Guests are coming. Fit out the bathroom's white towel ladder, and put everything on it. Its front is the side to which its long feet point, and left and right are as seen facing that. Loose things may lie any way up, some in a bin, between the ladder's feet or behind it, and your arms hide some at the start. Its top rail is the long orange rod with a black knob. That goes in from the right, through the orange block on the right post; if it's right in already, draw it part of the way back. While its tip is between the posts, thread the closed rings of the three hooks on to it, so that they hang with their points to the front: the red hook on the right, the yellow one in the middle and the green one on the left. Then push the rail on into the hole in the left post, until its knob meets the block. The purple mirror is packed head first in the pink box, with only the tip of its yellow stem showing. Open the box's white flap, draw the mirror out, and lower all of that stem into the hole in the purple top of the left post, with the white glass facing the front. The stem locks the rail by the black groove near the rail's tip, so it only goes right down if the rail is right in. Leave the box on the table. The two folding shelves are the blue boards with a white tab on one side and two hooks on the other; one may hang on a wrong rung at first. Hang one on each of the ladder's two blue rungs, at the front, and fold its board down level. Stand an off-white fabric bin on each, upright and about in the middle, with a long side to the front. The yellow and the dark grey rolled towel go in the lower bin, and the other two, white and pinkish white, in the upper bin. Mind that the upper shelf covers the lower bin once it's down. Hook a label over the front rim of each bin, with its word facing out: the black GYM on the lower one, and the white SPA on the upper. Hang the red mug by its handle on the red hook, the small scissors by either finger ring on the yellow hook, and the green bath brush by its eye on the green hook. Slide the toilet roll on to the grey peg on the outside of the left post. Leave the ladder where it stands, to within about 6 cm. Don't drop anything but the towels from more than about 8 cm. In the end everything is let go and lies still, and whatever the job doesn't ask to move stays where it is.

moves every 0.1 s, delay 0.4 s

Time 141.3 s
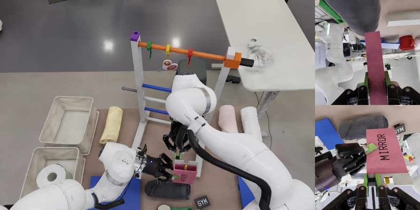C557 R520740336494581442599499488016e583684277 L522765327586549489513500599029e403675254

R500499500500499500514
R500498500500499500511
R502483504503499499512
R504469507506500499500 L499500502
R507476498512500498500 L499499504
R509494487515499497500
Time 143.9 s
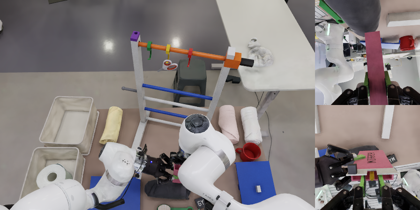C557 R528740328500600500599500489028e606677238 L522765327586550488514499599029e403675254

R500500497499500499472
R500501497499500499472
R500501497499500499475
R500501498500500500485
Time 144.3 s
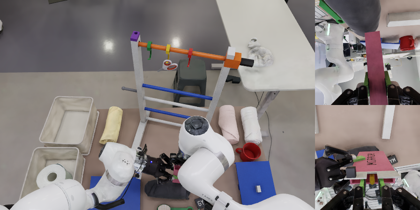C557 R528743328500600500599500489028e606677238 L522765327586550488514499599029e403675254

R500500498500500500489
R500500498500500500490
R500500499500500500490
hold
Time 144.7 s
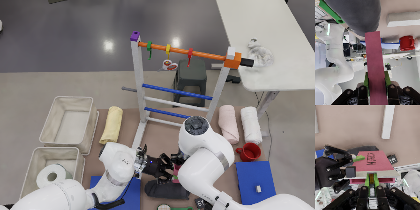C557 R528743328501600500599499489010e606677238 L522765327586550488514500599029e403675254

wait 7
R500493499
R500485499
R500477500
R500476501
R499470501
R499463502
R499457502
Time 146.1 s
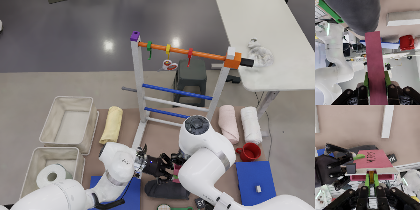C557 R528739327501600500599499489010e607677238 L522765327586549489514499599029e403675254

R500459503
R500460503
R500459503
R500458503
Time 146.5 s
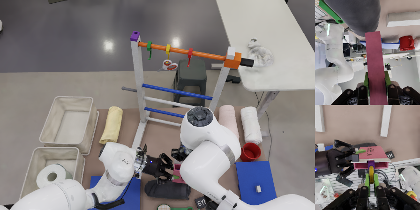C557 R528726327500600500599500489010e606677239 L522765327586550489513499599029e403675254

R500459504
R500460504
R500459504
R500458504
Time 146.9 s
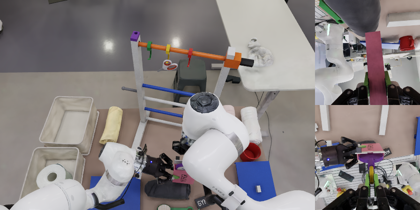C557 R528709327500600500599500489010e602677243 L522765327586550489513499599029e403675254

R500458504
R500476504
R500493503
R500502503
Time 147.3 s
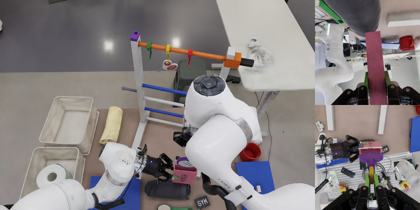C557 R528694327500600500599500490010e598677249 L522765327586550488514500599029e403675254

R500500503
R501499503
R500500503
R500500503
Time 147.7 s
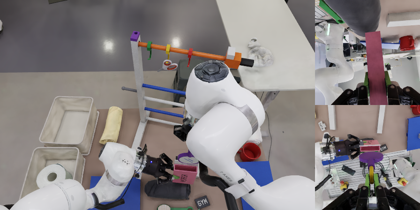C557 R528684327501600499599499490010e592677256 L522765327586550488514500599029e403675254

hold
hold
hold
hold
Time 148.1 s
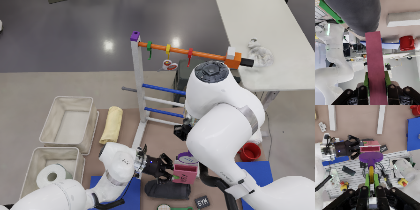C557 R528684327501600500599499489010e592677256 L522765327586550488514500599029e403675254

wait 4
R491497501502502507490
R483494502505504514490
R479494501506506518490
R480496501506506517490
R477497504506506517490
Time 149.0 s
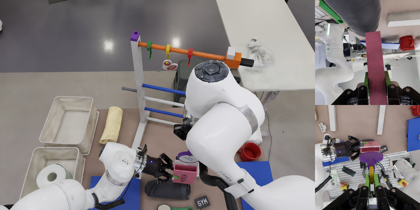C557 R527684328499600501599501489010e593677255 L522765327586550488514500599029e403675254

R478496505506506518490
R480494503505506518490
R480494502505506518490
R479494503505506517490
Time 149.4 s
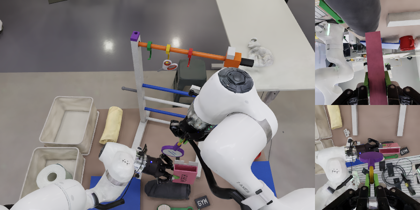C557 R518680330476596511595526482010e600677247 L522765327586550488514500599029e403675254

R479494502505506518490
R483495500504505515490 L513501507
R487496500504504512490 L527501514
R487496500503504511490 L536503519
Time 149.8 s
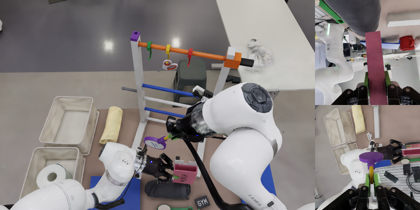C557 R509677332454586521583550477010e607677238 L522765327586550488514500599029e404675255

R491498500502503508490 L523503512
R493499500502503508490 L519501511500501500490
R491495500502504510490 L523501513
R488495499503504512490 L534503519
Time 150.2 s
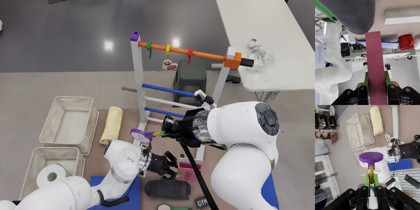C557 R502674332440574530570567476010e612679231 L529765330586550488514500599029e407676258

R493499498502503508490 L523504513
R494498499502503508490 L520501512
R492495500502504510490 L523501513500501501490
R489495499503504512490 L534503518
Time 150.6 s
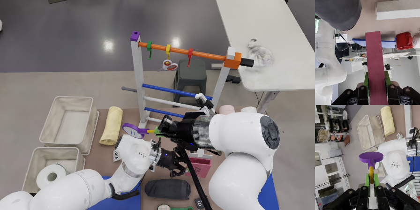C557 R498672333432564536559577475010e614680227 L539766336586549487515500599029e415679264

R493500499501502507490 L523504513
R499500499500501503490 L520501512
L523501513
L534504518
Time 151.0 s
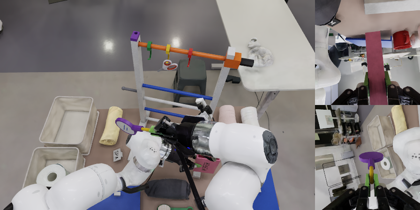C557 R494670333427554542548584476010e616681225 L549767341586550487516500599029e423684270

L523505513
L516511510500501501490
L515519510
L519524511
